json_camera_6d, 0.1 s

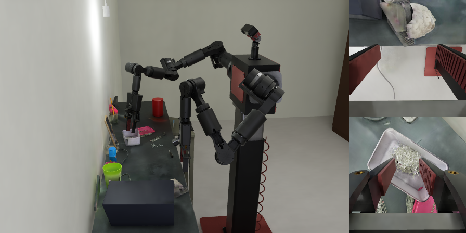R -263 77 2000, -15 97 20, -73 -24 65, 41. L 42 222 1483, -1 94 33, -9 -33 94, 86. Camera 839, 0 -94 -34
{"right": {"position": [-0.263, 0.077, 2.000], "rotation": [-0.673, 0.050, -0.738, -0.725, -0.240, 0.645], "gripper": 0.041}, "left": {"position": [0.042, 0.222, 1.483], "rotation": [-0.996, 0.020, -0.089, -0.091, -0.328, 0.940], "gripper": 0.086}}

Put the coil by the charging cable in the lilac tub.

{"right": {"position": [-0.262, 0.071, 2.001], "rotation": [-0.673, 0.042, -0.739, -0.725, -0.234, 0.647], "gripper": 0.042}, "left": {"position": [0.042, 0.222, 1.483], "rotation": [-0.996, 0.021, -0.088, -0.090, -0.328, 0.940], "gripper": 0.086}}
